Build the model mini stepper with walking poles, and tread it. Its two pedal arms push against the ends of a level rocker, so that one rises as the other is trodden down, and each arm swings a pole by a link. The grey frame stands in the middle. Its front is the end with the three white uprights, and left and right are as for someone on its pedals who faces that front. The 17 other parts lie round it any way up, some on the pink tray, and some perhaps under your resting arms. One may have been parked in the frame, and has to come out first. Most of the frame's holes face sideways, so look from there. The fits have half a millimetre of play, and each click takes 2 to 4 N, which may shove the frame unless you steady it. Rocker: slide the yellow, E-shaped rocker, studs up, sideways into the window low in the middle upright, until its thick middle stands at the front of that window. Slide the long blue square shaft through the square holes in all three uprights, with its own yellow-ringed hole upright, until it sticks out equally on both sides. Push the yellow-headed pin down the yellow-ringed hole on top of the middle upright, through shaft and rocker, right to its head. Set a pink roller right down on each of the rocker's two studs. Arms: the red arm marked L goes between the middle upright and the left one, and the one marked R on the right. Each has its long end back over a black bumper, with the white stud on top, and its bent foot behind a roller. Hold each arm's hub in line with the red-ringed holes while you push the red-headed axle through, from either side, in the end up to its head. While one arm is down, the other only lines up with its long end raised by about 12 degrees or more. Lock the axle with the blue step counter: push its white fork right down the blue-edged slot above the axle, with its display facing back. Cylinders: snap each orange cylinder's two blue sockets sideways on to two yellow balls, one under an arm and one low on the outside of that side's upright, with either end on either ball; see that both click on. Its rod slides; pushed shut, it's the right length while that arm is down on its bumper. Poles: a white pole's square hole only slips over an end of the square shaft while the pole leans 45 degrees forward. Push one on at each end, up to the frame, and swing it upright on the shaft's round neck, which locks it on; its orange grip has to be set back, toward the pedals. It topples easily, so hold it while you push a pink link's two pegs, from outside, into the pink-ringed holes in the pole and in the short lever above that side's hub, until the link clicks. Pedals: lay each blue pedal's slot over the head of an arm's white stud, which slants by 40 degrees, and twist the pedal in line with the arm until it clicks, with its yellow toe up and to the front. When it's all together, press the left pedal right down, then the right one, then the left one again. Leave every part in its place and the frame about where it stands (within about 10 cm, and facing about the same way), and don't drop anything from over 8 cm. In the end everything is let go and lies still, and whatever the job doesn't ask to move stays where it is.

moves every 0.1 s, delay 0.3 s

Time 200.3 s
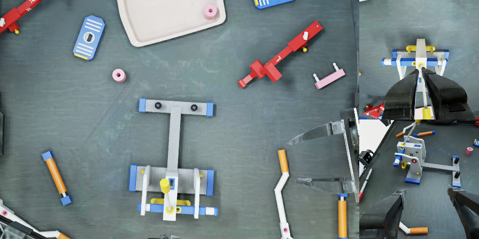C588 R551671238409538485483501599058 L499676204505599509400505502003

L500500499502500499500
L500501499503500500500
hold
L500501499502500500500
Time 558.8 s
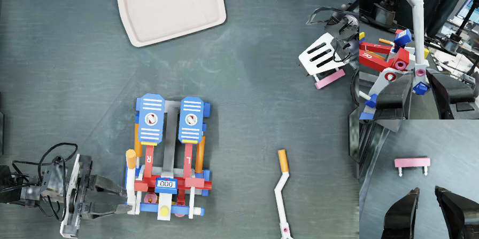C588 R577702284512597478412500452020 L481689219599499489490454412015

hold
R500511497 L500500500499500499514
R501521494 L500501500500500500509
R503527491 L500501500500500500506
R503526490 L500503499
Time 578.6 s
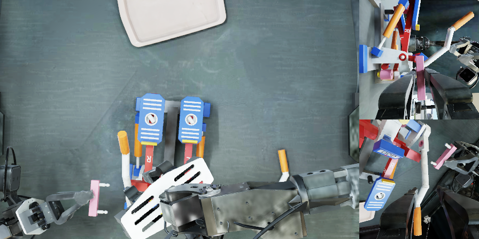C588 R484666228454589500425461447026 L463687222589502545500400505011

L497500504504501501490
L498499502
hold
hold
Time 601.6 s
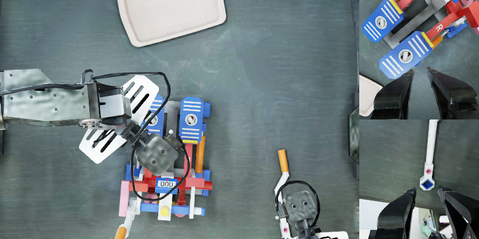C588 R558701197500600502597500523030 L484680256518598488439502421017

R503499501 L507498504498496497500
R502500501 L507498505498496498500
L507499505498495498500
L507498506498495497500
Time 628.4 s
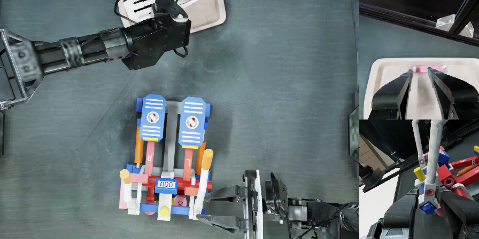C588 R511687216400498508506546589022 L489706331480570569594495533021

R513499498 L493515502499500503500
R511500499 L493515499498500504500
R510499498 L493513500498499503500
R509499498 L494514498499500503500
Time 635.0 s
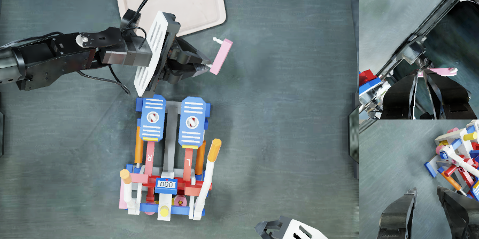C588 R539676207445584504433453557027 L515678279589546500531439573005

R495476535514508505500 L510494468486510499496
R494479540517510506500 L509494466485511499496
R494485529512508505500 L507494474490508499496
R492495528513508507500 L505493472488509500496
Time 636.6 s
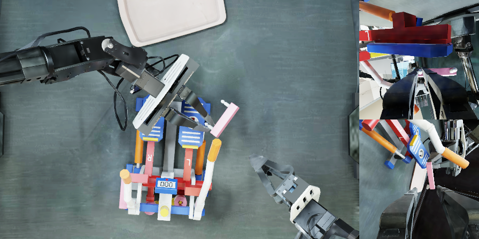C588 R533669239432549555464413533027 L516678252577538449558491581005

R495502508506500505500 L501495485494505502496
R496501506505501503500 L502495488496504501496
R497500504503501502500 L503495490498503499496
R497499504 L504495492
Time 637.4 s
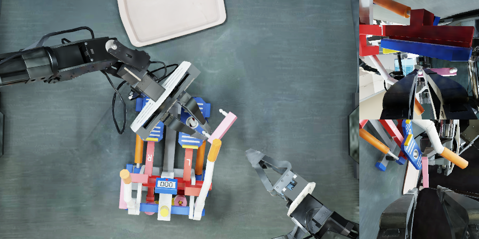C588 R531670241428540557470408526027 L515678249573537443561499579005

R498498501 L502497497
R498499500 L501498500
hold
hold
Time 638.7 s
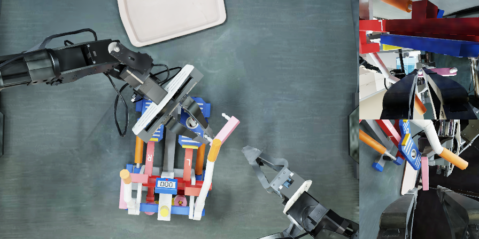C588 R529670243428538558471408525027 L515677247573536442563499578005

R493507509502499499500
R494506508
R495506506
R496505505
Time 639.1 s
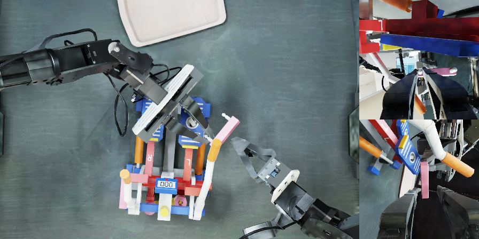C588 R525672246428538558471407524027 L515677247573536442563499578005

R496505505
R496505505
R496505505
R498504503
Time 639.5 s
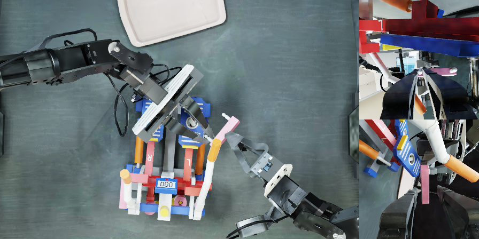C588 R523673248428537559471407523027 L515677247573536442563499578005

hold
hold
hold
hold
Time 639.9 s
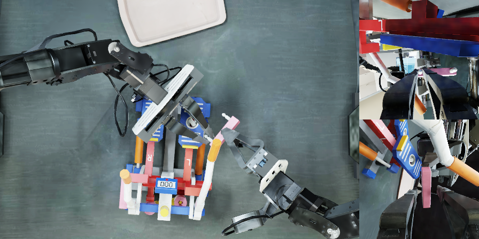C588 R522674250428537559471407523027 L515677247573536442563499578005

hold
R501501500500500499473
R500501500500500500473
R501500500500500500486
R500500500500500500490
R500500501500500500490
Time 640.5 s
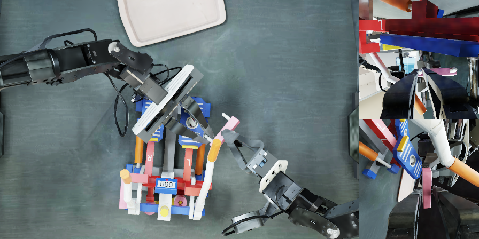C588 R522675250428538558470407523013 L515677247573536442563499578005

R500500500500500500490
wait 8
L500500500500500500514
L500500500500500501512
L500500499500500500509
hold
hold
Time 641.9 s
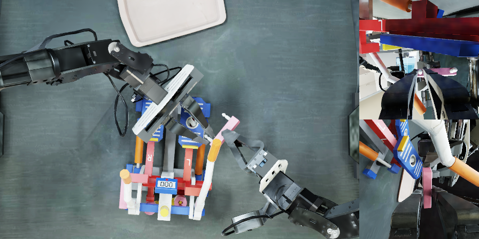C588 R522675250428538558470407523011 L515677247573536442563499578011

hold
L491494507
L482490515
L477489519
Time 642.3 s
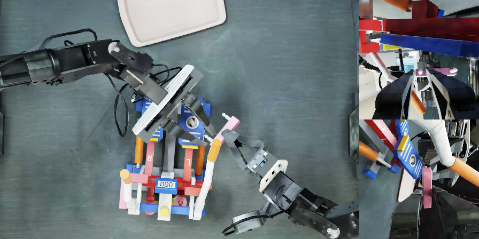C588 R522675250428538558470407523011 L515677247573536442563499578015

L478489522
R512502491503497502490 L483489513500500501512
R524504483506494503490 L488487506501502500512
R522504480506494503490 L492490503501502500507
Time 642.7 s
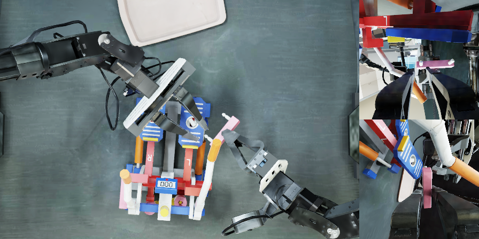C588 R522675250428538558470407523011 L511674250573536441563498577015

R525502479507492505490 L496485500502503499500
R529500480508490508490 L499478498503505498500
R529499480508489508490 L500476497504505498500
R524497481507489508490 L499471493506507498500
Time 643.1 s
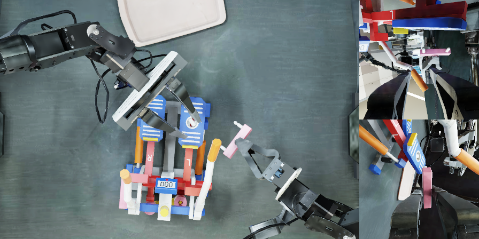C588 R528676246424532557473405517011 L507671251571536439566498575027

R521495484507489509490 L499464488508509497500
R519495485506489509490 L499461486509510496500
R510495479506486511490 L502463483511513496500
R502497473506484513490 L505465482514515496500
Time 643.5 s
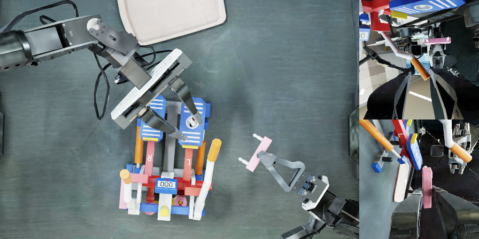C588 R538675240415520550481402507011 L507663250567539437571493570027

R491505469505484511490 L509474483514515495500
R483511466503484508490 L512487485512514496500
R480514468502485506490 L513495489510512498500
R479518471501487504490 L514498488511512498500
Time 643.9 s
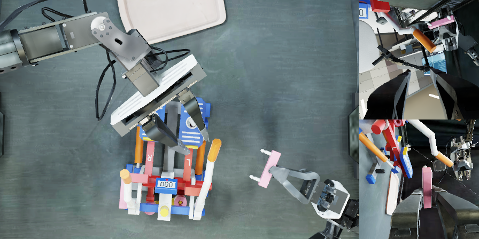C588 R541674232407505536495400501011 L509650244558544432580481556027

R479522473500487503490 L516499486512513497500
R484519479500490502490 L513500489510511497500
R486518483499492500490 L514500488511511496500
R488519483499492500490 L516502488513513496500
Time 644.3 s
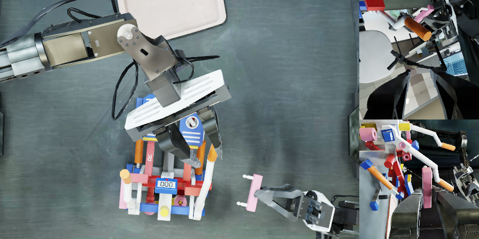C588 R535679222402498518502400499010 L513648239549552430587471539027

R492514489499495500490 L518504485515515495500
R496507495 L518506482517516495500
R499502499 L516507483518515494500
L516508483518515494500
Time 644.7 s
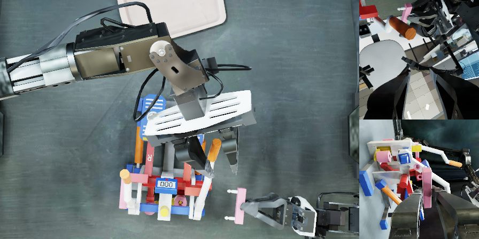C588 R530686215400497508503400501010 L519649234540560430591464521027

L511510487519514493500
L507511489519513493500
L498512493519512493500
L491515497520511493500
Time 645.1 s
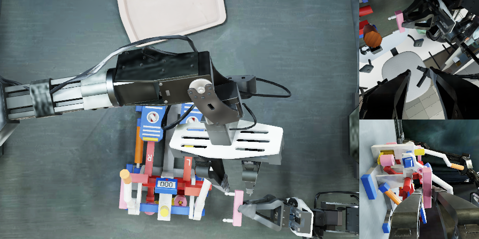C588 R530687214400497506503400501010 L524652228531572437590457495027

L483515501520511492500
L478511504519511492500
L476507506517510492500
L478506507515509494500
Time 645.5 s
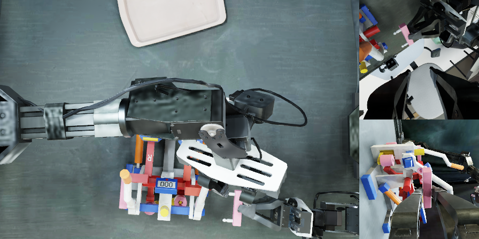C588 R530687214400497507503400501010 L523659225527583450584455471027

L485502505510506495500
L488501505508505496500
L488501506507505496500
L488500505507505496500
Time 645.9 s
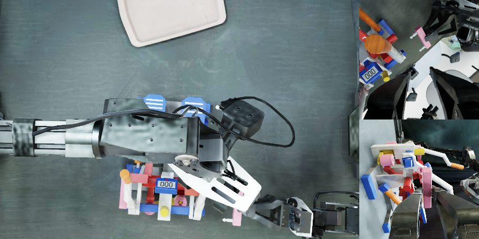C588 R530687215400497507503400501010 L516664225527589463577457452027

L490500505506504497500
L491500504506504497500
L491499504505504497500
L492498504505504497500
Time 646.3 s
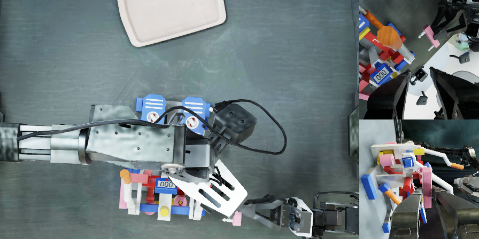C588 R530687215400497507503400501010 L513666226527591468573459445027

L492499504505504497500
L495498504504502498500
L497495503502501498500
L498496503
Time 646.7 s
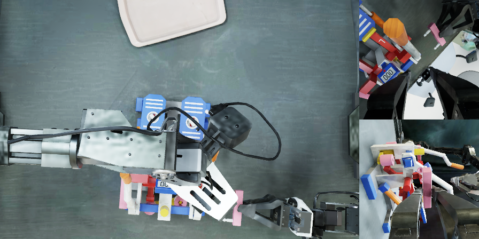C588 R530687215400497507503400501010 L510667227526592471569461439027

L498496502
L499495503
L499495503
L499496502
L499498502
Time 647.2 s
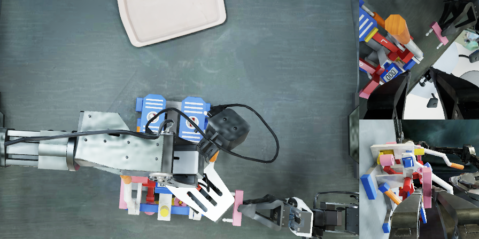C588 R530687215400497507503400501010 L509667227526592472568462438027

L500500503
hold
hold
hold
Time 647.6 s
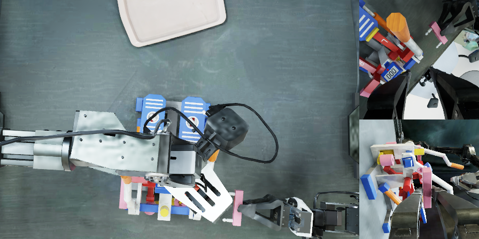C588 R530687215400497507503400501010 L509666227527592473568461437027

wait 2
L501495505499505498500
L502491510498509496500
L503484517496513493500
L504479522495515491500
L505475523495515489500
L505475522495514489500
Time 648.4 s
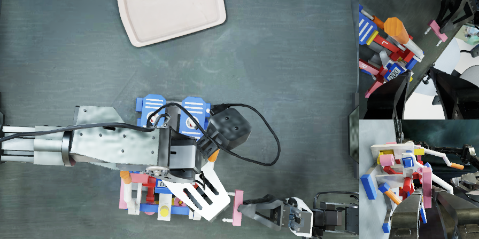C588 R530687214400497507503400501010 L509666229527591469560459432027

L504475518496514489500
L504476516496513489500
L503478514497512489500
L503480515497511489500
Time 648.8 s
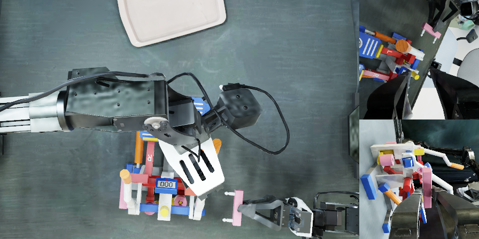C588 R530687215400497507503400501010 L510660236530586459540450424027

L503481515497511488500
L503483516497510488500
L503490515497509488500
L502497513498508489500
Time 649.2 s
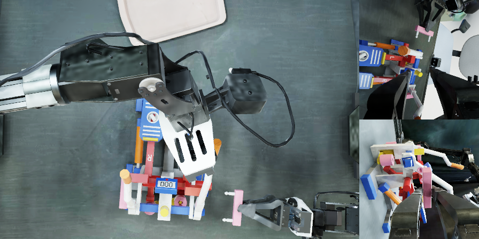C588 R530687215400497507503400501010 L510654242533581452521444420027

L502502510498506492500
L501505507498503495500
L501506505498502496500
L501507504498501497500
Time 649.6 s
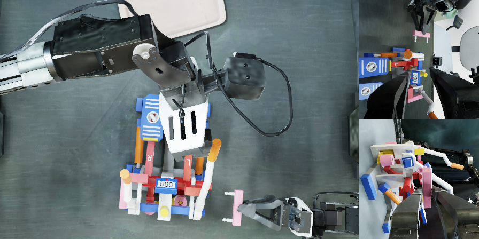C588 R530687215400497507503400501010 L511652246538575446503441419027

L501505504499501497500
L501505505499501497500
L500503505499500497500
L500500502
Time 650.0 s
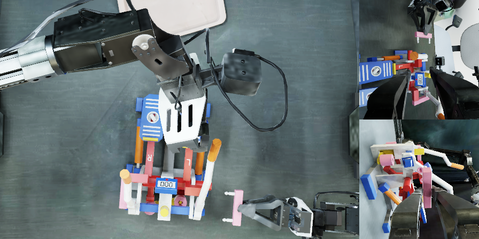C588 R530687215400497507503400501010 L512655248539573444498440420027

L500499502
L501498501
L500498500
L500498501
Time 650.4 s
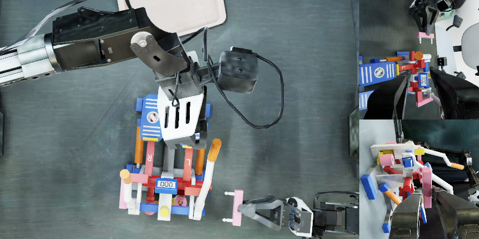C588 R530687215400497507503400501010 L511657249541572444496440420027

L501498501
hold
hold
hold
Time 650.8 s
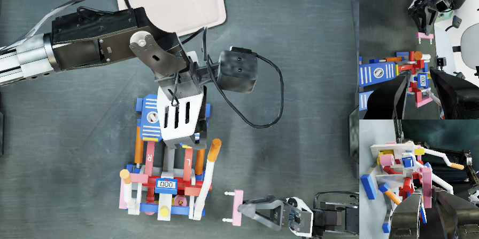C588 R530687215400497507503400501010 L511657249541572444495440420027

hold
L504508494
L509515489
L507516489
L507518485
L506518485499502502500
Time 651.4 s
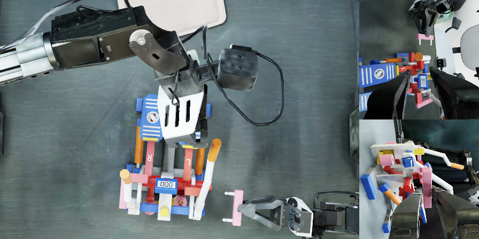C588 R530687215400497507503400501010 L512657249543571444496440420027

L506518486499502503500
L505517487499502503500
L505514489
L504512490
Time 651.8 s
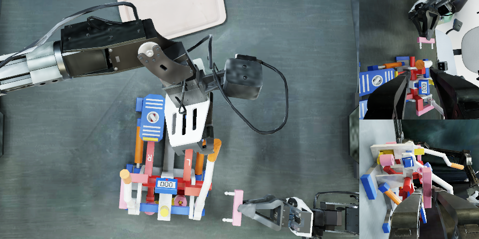C588 R530687215400497507503400501010 L515660246543571444495440420027

L504511490
L504511490
L504513489
L502511491
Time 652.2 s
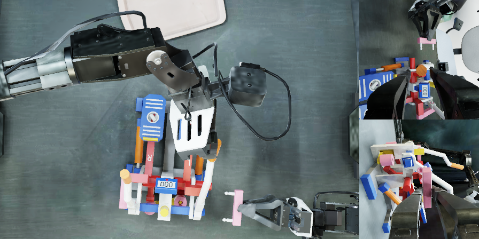C588 R530687215400497507503400501010 L516663245542571444496439421027

L501509493
L500508494
L499508495
L499505495
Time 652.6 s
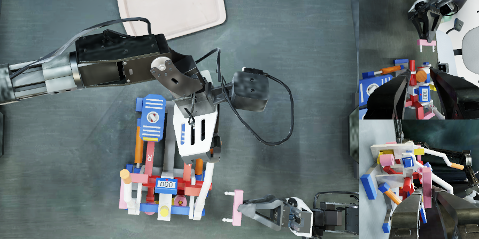C588 R530687215400497507503400501010 L517665243542571444496439421027

L500503497
L500501499501500500478
L500501500500500500478
L500500500500500500489
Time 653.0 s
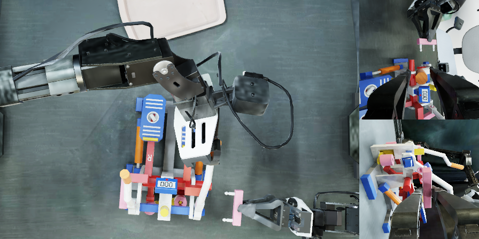C588 R530687215400497507503400501010 L517666242541571443496439421027

L499500500500500500493
L499500500500500500493
L500500500500500500493
hold
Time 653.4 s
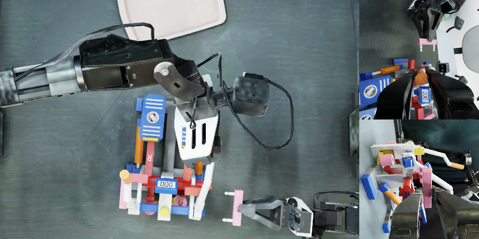C588 R530687215400497507503400501010 L517666242541571443496439421013

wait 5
L497495495505500498490
L495489490510499497490
L493485485515499496490
L493484482517499495490
L493485481516499495490
L494485482516499495490
L495488481515499496490
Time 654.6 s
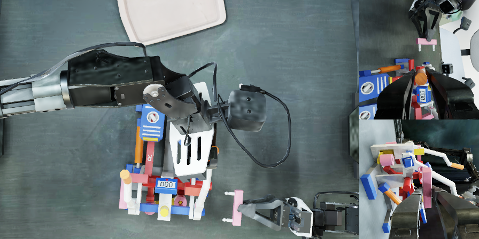C588 R530687215400497507503400501010 L516663239544576452496449414013

L497488481516500497490
R491500500 L497489479516500498490
R482499502499500499490 L499489477517501498490
R476499504 L499490476518501498490
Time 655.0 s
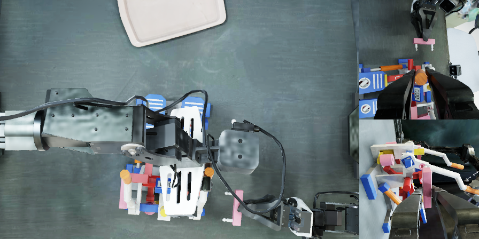C588 R530687215400497507503400501010 L514659232548582468495466406013

R474498505 L499492476518501498490
R483498502 L500494476517500498490
R491498500 L500495478516500498490
R497499498 L501497484512500499490
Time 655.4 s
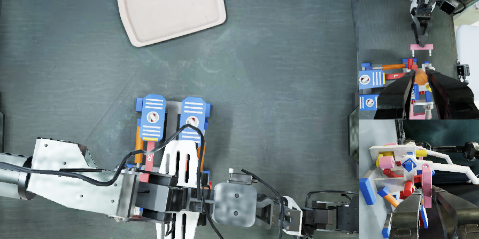C588 R524687215400498507502400501010 L513655224549586485494486401013

R498499499 L502498487510499499490
R498499499 L502498489508499499490
R498499499 L502499489508499499490
L502499491507499499490
